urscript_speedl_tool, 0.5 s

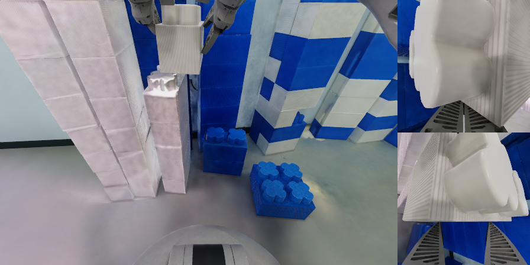R 24 97 701, -34 65 68, 6 -71 71, 100. L -147 82 712, 8 63 77, -2 77 -63, 0. Base. Camera 1052, 0 62 78, 100 0 0

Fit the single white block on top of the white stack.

speedl(in_tool([0.116, 0.006, 0.071, 0.00, 0.00, -0.03]), a=5) # right
rq_move(43) # right
speedl(in_tool([-0.135, -0.004, 0.022, 0.01, 0.00, -0.02]), a=5) # left
rq_move(255) # left
set_base([0.000, 0.000, 0.000])
